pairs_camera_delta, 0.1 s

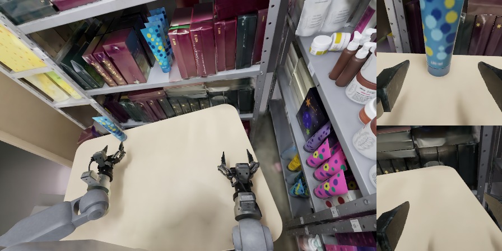R 186 102 664, 5 -67 74, 97 -14 -20, 88. L -364 94 828, -10 -65 76, 96 -26 -10, 79. Camera 728, -23 -53 -82

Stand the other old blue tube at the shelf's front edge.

L: position x=-3 y=+4 z=+3 rotation rx=+0.3 ry=-0.2 rz=+0.5 grip=+1
